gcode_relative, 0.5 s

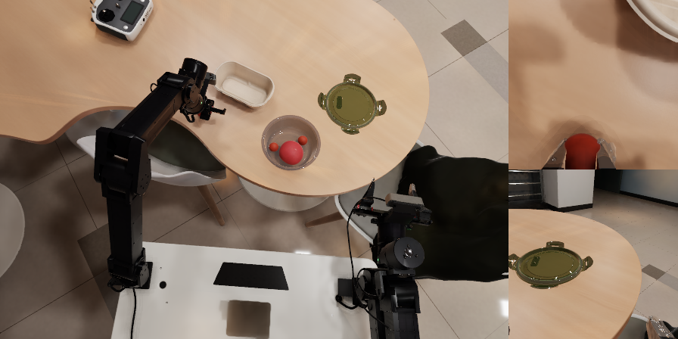R 246 -323 153, 99 -11 -11, -11 -99 3, 88. L 482 191 19, 26 -5 -96, -22 -98 -1, 18. Camera 23 9 915, 30 1 -95, 7 -100 2

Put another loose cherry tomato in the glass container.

T2 G91 G1 X-13.5 Y-12.8 Z70.0 A-0.6 B-0.3 C0.5 S16.2
